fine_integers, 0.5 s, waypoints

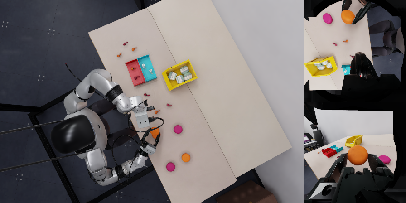R 271 -136 107, 78 62 -9, 60 -78 -20, 49. L 257 -20 202, -1 -21 -98, -98 17 -3, 0. Camera 290 -60 1077, 3 8 -100, 92 -40 0
27072,-13600,10732,-19164,-4614,-16318,4903,25674,-2028,20178,19225,-22950,2368,0

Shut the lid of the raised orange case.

28538,-22987,8909,-24880,722,-16027,604,25652,-2032,20172,19204,-22951,2363,0
